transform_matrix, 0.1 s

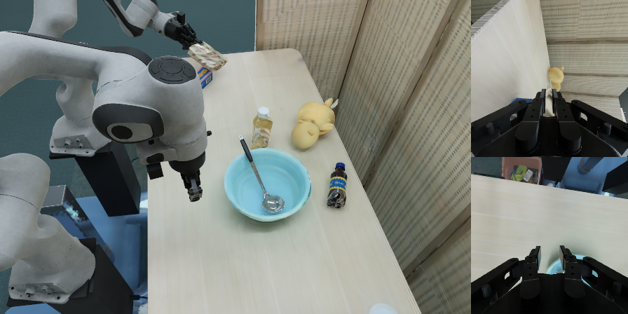R 372 -223 307, 0 0 -100, -20 98 0, 30. L 414 644 109, 77 -61 -18, 14 -11 98, 10. Camera 418 -664 962, 7 62 -78, 99 -12 0
right matrix: -0.980 -0.200 -0.003 0.372 -0.200 0.980 0.001 -0.223 0.002 0.001 -1.000 0.307; gripper: 0.030
left matrix: 0.621 0.140 0.771 0.414 0.784 -0.105 -0.612 0.644 -0.005 0.985 -0.175 0.109; gripper: 0.010

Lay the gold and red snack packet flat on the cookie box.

right matrix: -0.980 -0.200 -0.004 0.372 -0.200 0.980 0.001 -0.223 0.003 0.002 -1.000 0.307
left matrix: 0.607 0.155 0.779 0.391 0.794 -0.110 -0.597 0.605 -0.007 0.982 -0.190 0.117; gripper: 0.000
